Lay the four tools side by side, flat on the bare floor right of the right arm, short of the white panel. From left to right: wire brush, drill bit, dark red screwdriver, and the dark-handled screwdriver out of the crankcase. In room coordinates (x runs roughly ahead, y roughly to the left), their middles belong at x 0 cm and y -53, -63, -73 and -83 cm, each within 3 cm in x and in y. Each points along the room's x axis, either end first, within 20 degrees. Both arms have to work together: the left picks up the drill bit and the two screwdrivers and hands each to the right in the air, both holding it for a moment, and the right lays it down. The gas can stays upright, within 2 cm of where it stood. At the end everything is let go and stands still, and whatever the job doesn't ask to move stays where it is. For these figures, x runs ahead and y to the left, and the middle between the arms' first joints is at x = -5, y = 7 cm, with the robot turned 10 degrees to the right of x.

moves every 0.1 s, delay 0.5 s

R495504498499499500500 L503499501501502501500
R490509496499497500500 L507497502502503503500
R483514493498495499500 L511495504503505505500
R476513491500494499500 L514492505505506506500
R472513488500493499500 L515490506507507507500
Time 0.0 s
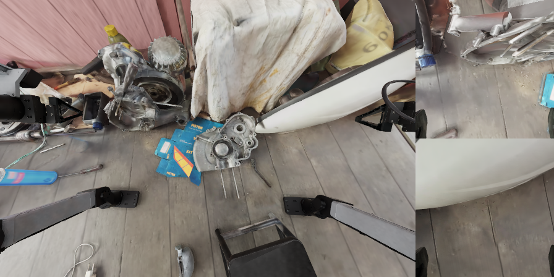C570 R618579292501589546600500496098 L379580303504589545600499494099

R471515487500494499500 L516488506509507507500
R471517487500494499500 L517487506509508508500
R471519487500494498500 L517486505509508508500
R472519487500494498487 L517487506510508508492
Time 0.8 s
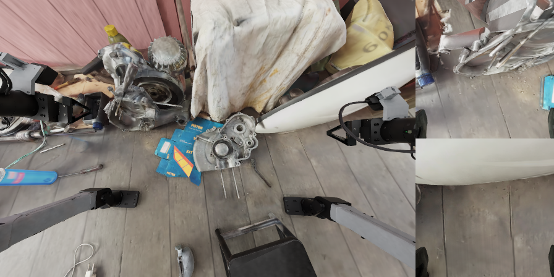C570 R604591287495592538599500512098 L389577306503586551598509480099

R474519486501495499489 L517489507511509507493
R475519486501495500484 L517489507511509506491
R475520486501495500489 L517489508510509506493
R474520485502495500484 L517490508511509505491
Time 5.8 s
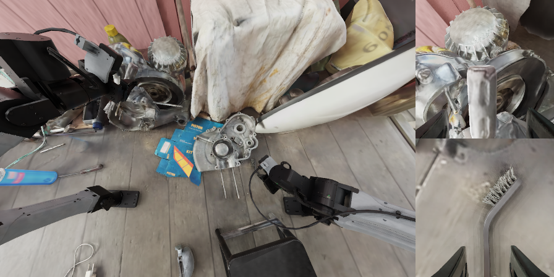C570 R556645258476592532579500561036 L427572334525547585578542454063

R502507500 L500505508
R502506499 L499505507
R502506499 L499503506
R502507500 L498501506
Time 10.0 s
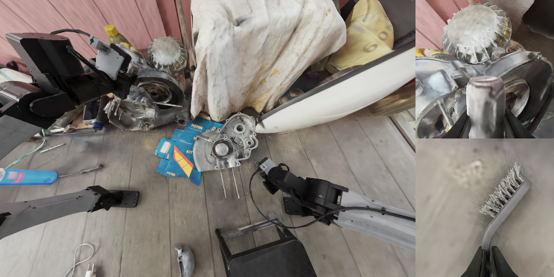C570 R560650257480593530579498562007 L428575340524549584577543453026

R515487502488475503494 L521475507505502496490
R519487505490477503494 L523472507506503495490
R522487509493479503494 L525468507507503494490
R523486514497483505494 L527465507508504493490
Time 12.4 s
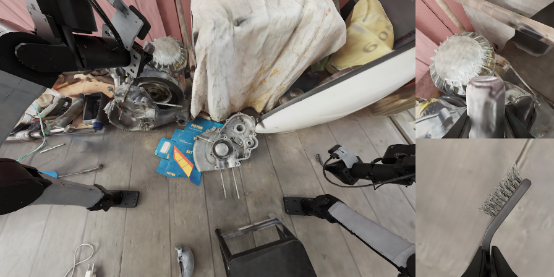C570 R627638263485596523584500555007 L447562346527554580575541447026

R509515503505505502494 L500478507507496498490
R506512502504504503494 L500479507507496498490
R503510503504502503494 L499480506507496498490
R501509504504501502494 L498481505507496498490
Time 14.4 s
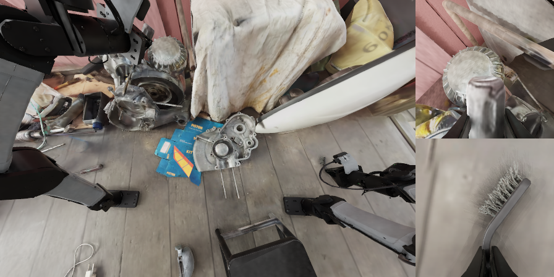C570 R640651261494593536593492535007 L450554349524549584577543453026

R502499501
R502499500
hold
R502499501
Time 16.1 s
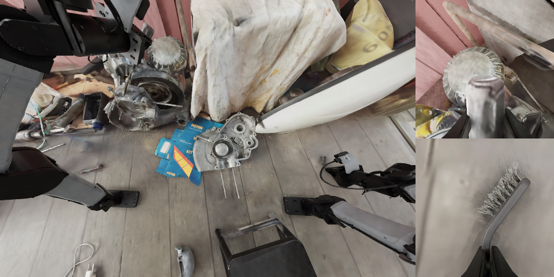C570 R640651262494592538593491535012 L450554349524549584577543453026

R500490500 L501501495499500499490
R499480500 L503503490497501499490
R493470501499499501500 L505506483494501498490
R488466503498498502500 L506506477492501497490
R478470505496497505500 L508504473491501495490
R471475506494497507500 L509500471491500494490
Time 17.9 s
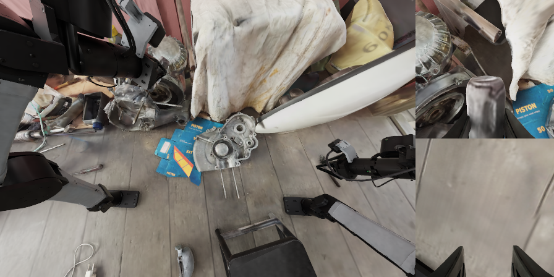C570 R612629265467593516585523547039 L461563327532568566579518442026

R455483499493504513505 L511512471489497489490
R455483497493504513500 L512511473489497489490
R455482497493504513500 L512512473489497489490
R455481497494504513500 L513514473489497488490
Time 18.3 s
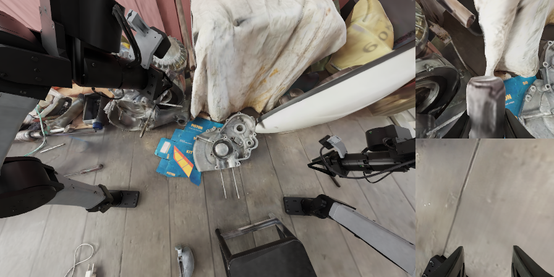C570 R599624266457590509581535547041 L465568319537573558581506441026

R455481497495505513500 L513514472489496488490
R455481496495505513500 L512514472489496488490
R455481494494505512500 L512514473489496488490
R456482493493505512500 L511515474489496488490
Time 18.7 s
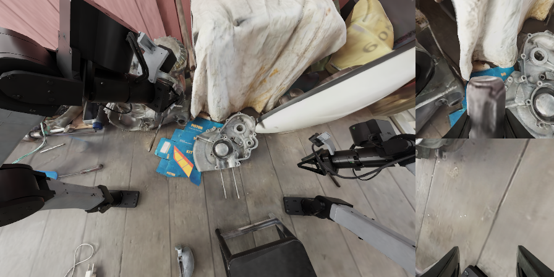C570 R586620266447585503576546546046 L470572311542575550582492443026

R457482492493506512505 L512516474490496487490
R458483490492506511505 L512516474490495487490
R459486487491505510500 L511517474490495487490
R460489486489505509500 L511517475490495487490
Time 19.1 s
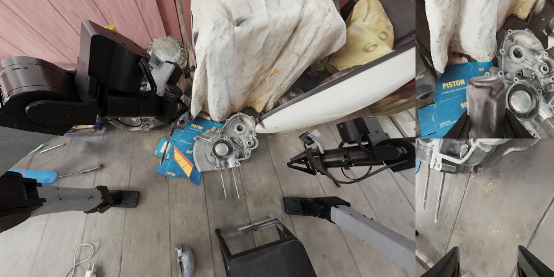C570 R572615266438578501570555545047 L476577304550574545581477447026

R461492486489505509500 L510517475490495487490
R463494485489506508500 L510517475490495488490
R465496485489506507500 L511517476490495487490
R466498486490506505500 L511518477491494487490
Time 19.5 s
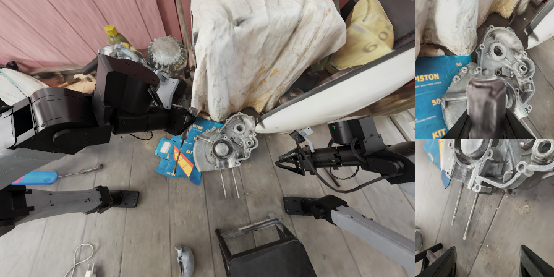C570 R557609266429570503563562546051 L482582297558570541579462452026

R466500489491506504500 L510519478492494487490
R466502491491506503500 L509519478492493487490
R466506493491507502500 L507519481493492487490
R467508494492507501500 L506518483494492488490
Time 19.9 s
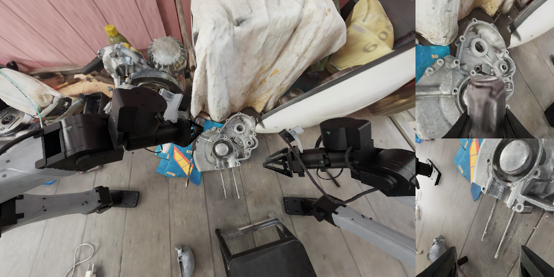C570 R542602264420560503555571545051 L488586290567564538574448458026

R479510497493506499500 L500514490495493493490
R482511499494506499500 L498512492496493494490
R482508500497505500500 L500509495497493493490
R481508499497504500500 L500511493498494493490
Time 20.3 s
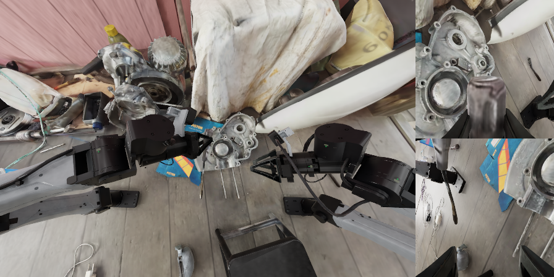C570 R528596261414550502546577544051 L495591282576554536565433464026

R484509499497504499500 L499513494498494495490
R490508501498504499500 L495513497498495498490
R491507502499504499500 L495512499499495499490
R491507502499503499500 L496512500499496498490
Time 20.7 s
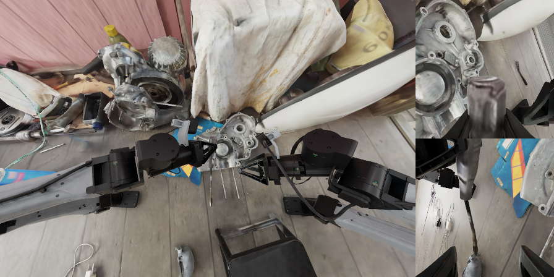C570 R519595259412547502543581540051 L499594278579548538559425470026

R490509501499503498500 L497512498499496498490
R490508501 L497515497499496499490
R490506502 L498516497499496500490
R489505503 L498517498499496500490
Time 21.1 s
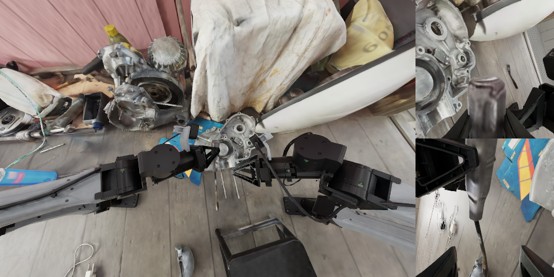C570 R514595258411545502542582538051 L501595275581543539555421473026

R491503503 L497518500499497501490
R494501502 L495519502499497502490
R496500502 L495518502499498503490
R496499502 L495516502499498503490
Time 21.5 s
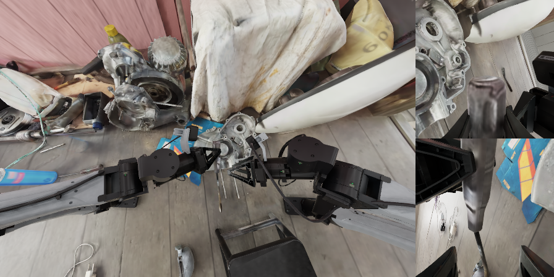C570 R512597258411546502543582536051 L502595274583539541551418474026

R496499502 L495516502500498503490
R496499502 L495516502500498503490
R498500501 L496513502
R499501501 L498508501
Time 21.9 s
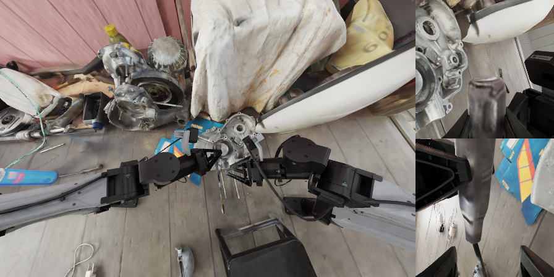C570 R510598258411546503544582536051 L503595273583537542550417475026

L499502501
hold
hold
hold
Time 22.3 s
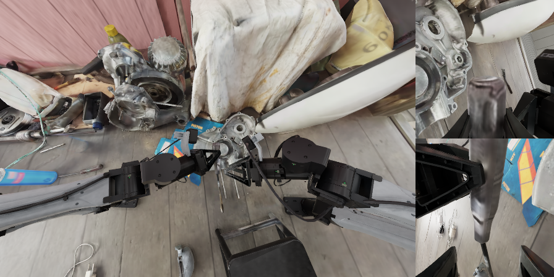C570 R510598259411546504544582536051 L502598273582539543551418476026

hold
R497502500499500501500
R494504501498501501500
R491509500496502499500
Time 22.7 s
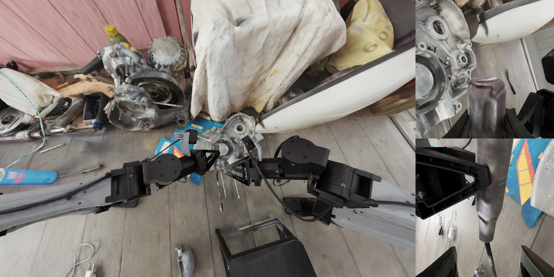C570 R509598259412546505545582536051 L501599274581539543552418476026

R489513500495502498500
R488512501495503499500
R489508502496503500500
R493505502497502500500
R494504502
R493503502
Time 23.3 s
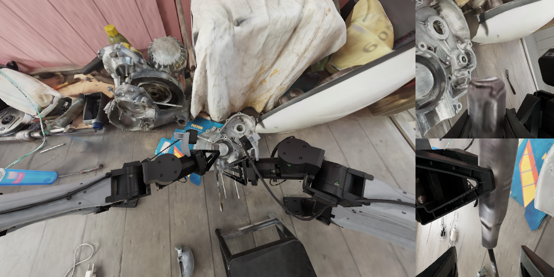C570 R507599259411545504544583534051 L501599274581539543552418476026

R492504501
R494504501
R494504501
R494503501
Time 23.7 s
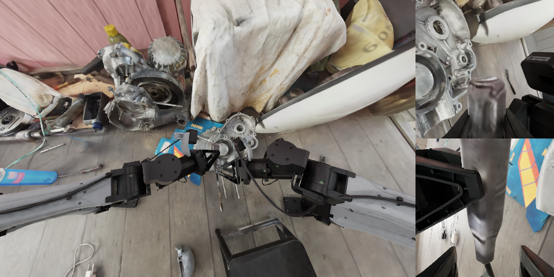C570 R503602259411546504545584530051 L501599274581539543552418476026

R496502501500501500479
R498502500499501499479
R500501500499501499489
hold
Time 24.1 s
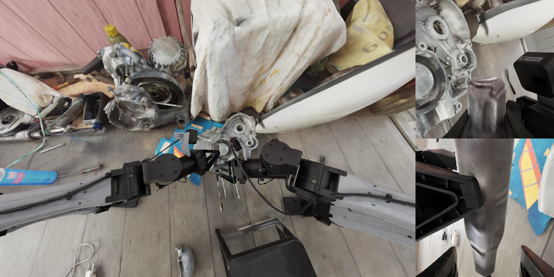C570 R501603260411546504545584530051 L501599274581539543552418476026

R501502501
R501502500
R501502500500500499470
R501502500500500499470
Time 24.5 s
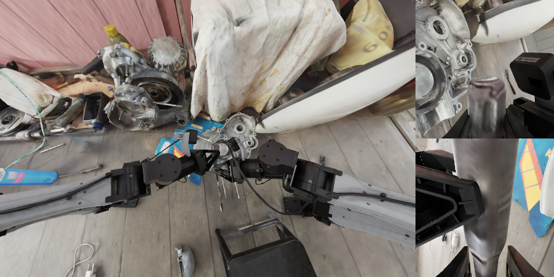C570 R499603260411546505545584530031 L501599274581539543552418476026

R500501500500500500478
R500501500500500500478
R500502500500500500478
hold
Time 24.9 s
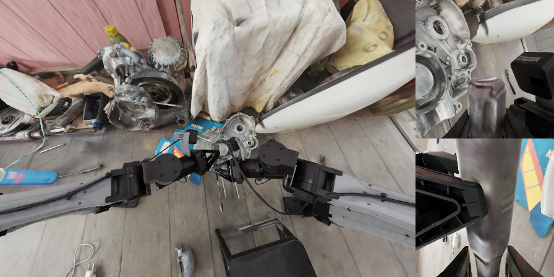C570 R499603260411546505545584529026 L501599274581539543552418476026

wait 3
L500500499500500500534
L500500499500500500534
L500500500500500500525
R501498499
R501497499
R501497499
R501498499
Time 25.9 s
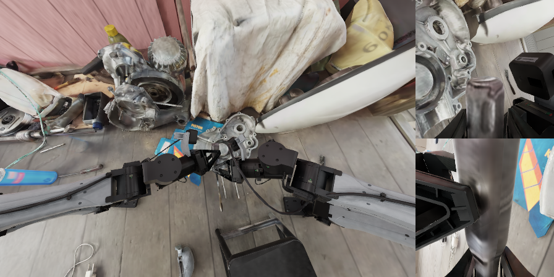C570 R499604260412546505546584529022 L501599274581539543552418476045

R501498499 L496499497
R502498499 L492497495
R508498500 L485495492
R515497502 L479491490499499500500
R525494506502499500490 L474492492498496501500
R531491509504499500490 L471494494498494502500
R536489515509497501490 L470499498497491504500
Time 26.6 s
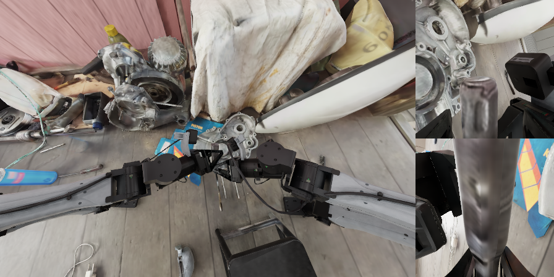C570 R499604260412547505546584528022 L501599274581539543552418476058

R536487516513495501490 L469502500496489505500
R537487518517494500490 L469504503495487505500
R536486517519493499490 L469505505494486505500
R536486516520492499490 L469506506494485504500
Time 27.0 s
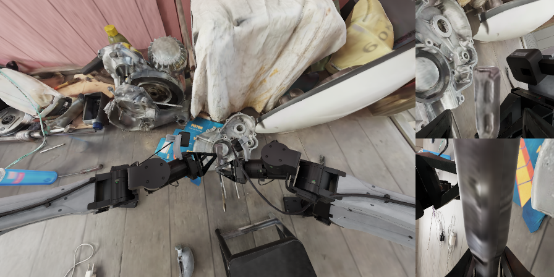C570 R504605260412548505547584528022 L495597271581540544553419477058

R535486516520492500490 L470505507494485504500
R536486515520492500490 L470504507494485504500
R537488512519492499490 L471504507494484503500
R538489509518492499490 L472501508494484502500
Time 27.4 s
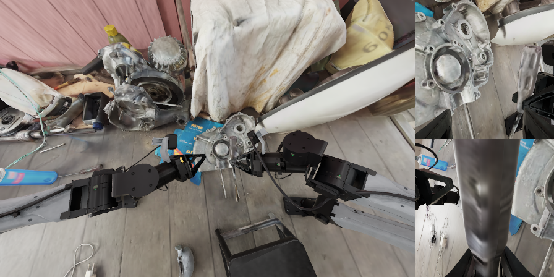C570 R516602266413548511548579537022 L485598270573548549561422485058

R538489508517492500490 L473499508494484502500
R538490505515493500490 L473497509495484501500
R538491502514493500490 L475493509495484500500
R538492500513493500490 L475491510495484499500
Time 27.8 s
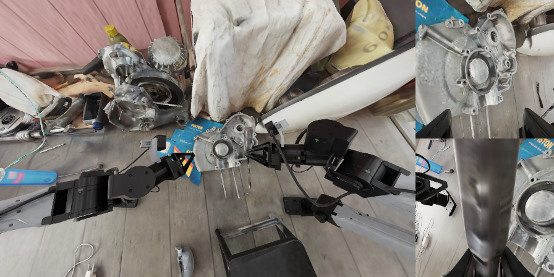C570 R528598273414548517549570551022 L476602271561558554569428499058

R538492499512494500490 L475491511495483499500
R537492498511494500490 L475492511495483499500
R537490498512495500490 L475493511495483499500
R536487499512495500490 L475493511495483499500
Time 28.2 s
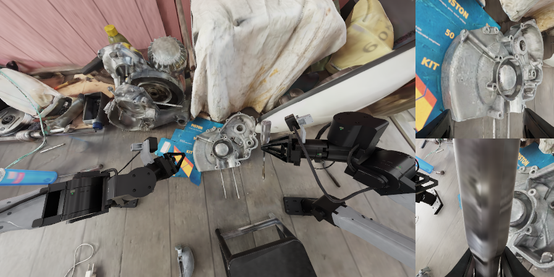C570 R542596278415548523551561561022 L466606272548567557575435513058

R535483500514495500490 L474493510494484499500
R535483502514496500490 L475493510494484499500
R535486504513497500490 L475494509494484498500
R535491505512498499490 L477496507494485498500
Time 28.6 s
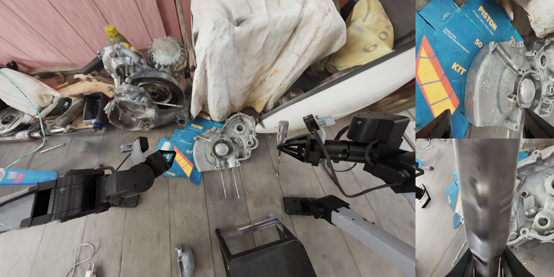C570 R557599278418551526554556563022 L457609273536573558576441528058

R536492506512498498490 L476497505493486498500
R536493506511499497490 L476498505492486499500
R537494507511500496490 L476498504492486499500
R538496507509501496490 L477499504492486498500
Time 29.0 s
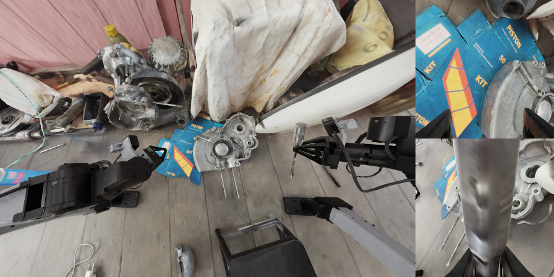C570 R571600277421554529559552562022 L447610276522579557574448543058

R540499507507502494490 L477499504493486498500
R541502507506503493490 L476499503492487498500
R541503506504504493490 L476501502492487498500
R541504505502504493490 L475502502492487498500
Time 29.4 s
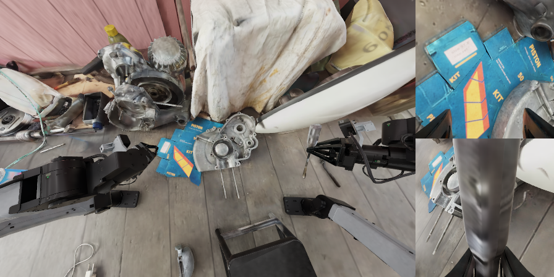C570 R584601276425557533564548560022 L438612277511584553568455557058

R542504505500505494490 L475503501492487499500
R542505504499505494490 L474505499491488499500
R542505503498506494490 L473507498491488500500
R542506503497506494490 L472508497491488500500
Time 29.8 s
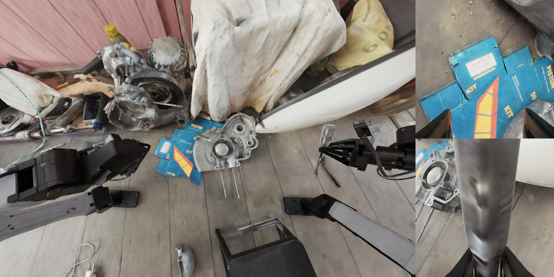C570 R597604277431562538570542557022 L429614279503588547560461570058

R542506503497506494490 L471510496490489500500
R543507503496506494490 L471511495490489500500
R543508503496506493490 L472511494490490500500
R544508503496506493490 L472511493490491500500
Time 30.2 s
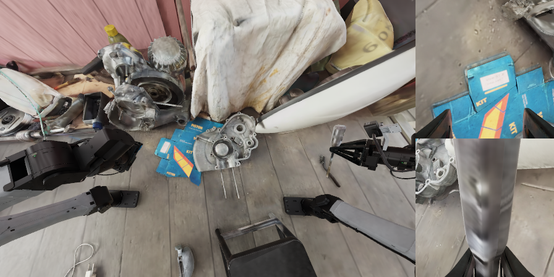C570 R611607278440569541577537551022 L421615280497592540550467580058

R544509502495506494490 L472511493490492500500
R545509502495506494490 L472511492490492499500
R545509501495506494490 L472511492490492499500
R545509501495506494490 L472510491491492498500
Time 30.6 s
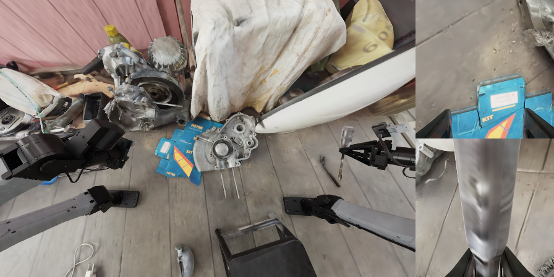C570 R623611278449576540583533544022 L412617281492594532537473589058

R545510500494506494490 L473510491491493498500
R545510500494506494490 L474510490492493498500
R545511500493506494490 L474511489492494497500
R545511499493506494490 L474511489492494497500
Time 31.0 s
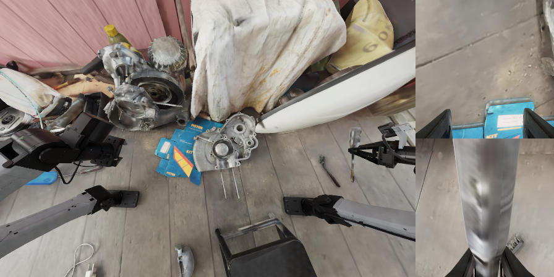C570 R637615278458583538589528537022 L402620281488597523524480595058

R545511499493507494490 L475510489493494497500
R545512498493507494490 L476510489493494496500
R545512497493506495490 L476510489494494496500
R545512497492506495490 L476511489494494496500
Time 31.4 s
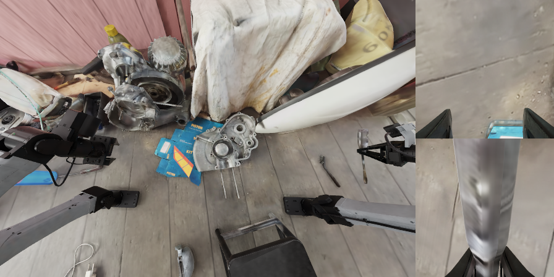C570 R651619278468588534592522532022 L392623281488598515512486598058

R546513497492506494490 L477511489494495496500
R546513497493506494490 L477512490495495496500
R546514496493506494490 L477512491496495495500
R546515495492506494490 L477511490496495495500
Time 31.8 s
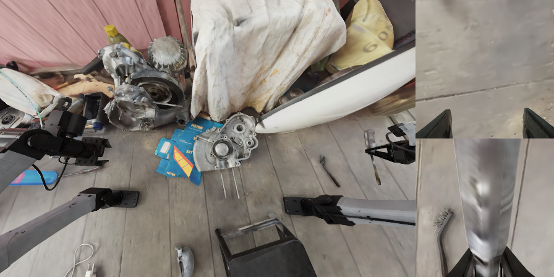C570 R664623279477593528595515526022 L383625278489599509500491600058

R546515495492505494490 L477511490497495495500
R546515494492505494490 L478512490497495495500
R546516493492505494490 L478512490497495495500
R545517493492505494490 L478513490498495495500
